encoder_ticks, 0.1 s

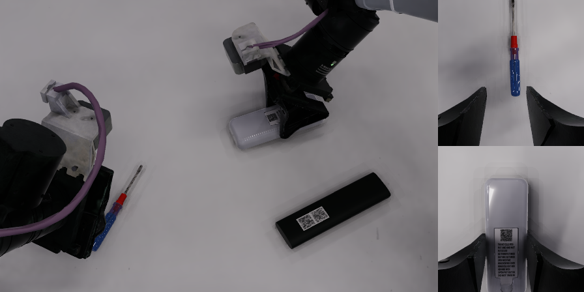R joints 21 124 90 -55 -40 -85, 348 -83 24, -22 60 -77, 95 31 -4, 46. L joints -45 48 23 -22 -11 -13, 185 165 65, 62 -32 -72, -45 -89 0, 47. Camera -124 7 696, 53 -1 -85, -2 -100 0
2292,3463,3077,1417,1595,1077,46,1541,2597,2312,1799,1920,1903,47

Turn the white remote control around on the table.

2282,3472,3067,1439,1540,1058,40,1541,2597,2312,1799,1920,1903,46
